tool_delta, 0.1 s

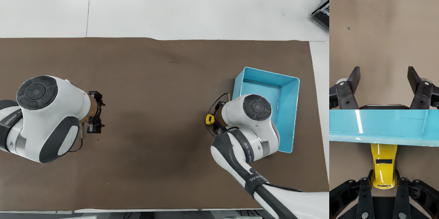R 239 739 64, 0 100 0, -16 0 -99, 43. L -230 637 72, -1 100 -1, -3 1 100, 76. Camera 758, 2 99 15, 100 -2 0

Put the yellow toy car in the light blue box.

R499500497500500499460 L500500500500500500499
